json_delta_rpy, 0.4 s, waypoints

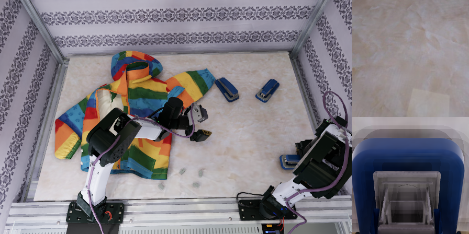R 172 -468 21, -1 0 -100, -100 0 1, 56. L 327 -110 53, 14 -91 -39, -99 -16 1, 84. Camera -150 8 953, 49 1 -87, -2 -100 -1

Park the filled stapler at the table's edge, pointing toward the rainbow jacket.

{"right": {"position": {"x": 0.1, "y": 0.4, "z": -7.1}, "rotation": {"roll": -0.1, "pitch": -0.4, "yaw": 0.1}, "grip": 0.45}, "left": {"position": {"x": 0.2, "y": 0.5, "z": 0.2}, "rotation": {"roll": 0.1, "pitch": 0.0, "yaw": 0.1}, "grip": 0.89}}
